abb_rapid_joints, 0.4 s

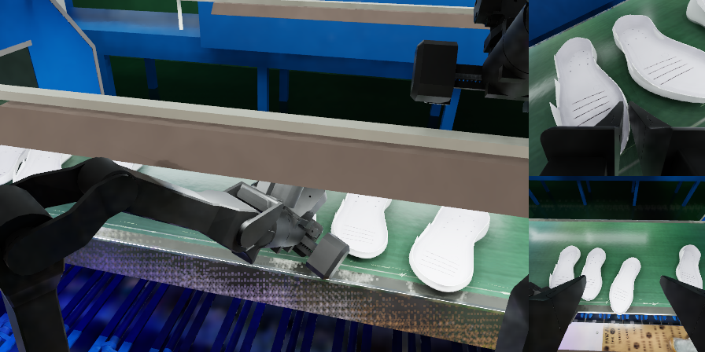R joints 1 86 120 -74 -1 0, 355 -205 303, 76 2 -65, 2 -100 -1, 86. L joints -30 94 55 5 -12 9, 414 8 29, 80 -23 -56, -43 -87 -25, 4. Camera -194 -80 496, 83 22 -51, 26 -97 0
T_ROB_R: MoveAbsJ [0.8,86.2,120.0,-74.1,-0.8,-0.2], vmax, fine, tool0;
T_ROB_R: g_MoveTo 86.0;
T_ROB_L: MoveAbsJ [-30.5,93.8,54.7,4.6,-11.8,9.4], vmax, fine, tool0;
T_ROB_L: g_MoveTo 4.4;

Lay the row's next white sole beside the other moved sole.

T_ROB_L: g_MoveTo 30.4;
